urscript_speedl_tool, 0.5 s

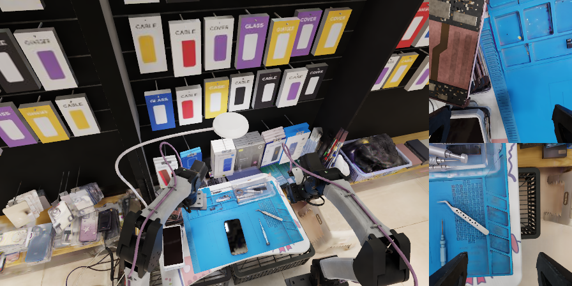R 316 832 489, -8 94 32, 98 1 21, 54. L -103 886 467, -10 99 12, 99 9 5, 83. Camera 1000, 0 74 68, 100 0 0

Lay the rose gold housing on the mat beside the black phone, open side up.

speedl(in_tool([0.000, 0.000, 0.000, 0.00, 0.00, 0.00]), a=5) # right
rq_move(101) # right
speedl(in_tool([0.028, -0.061, 0.001, -0.04, -0.06, 0.18]), a=5) # left
rq_move(17) # left
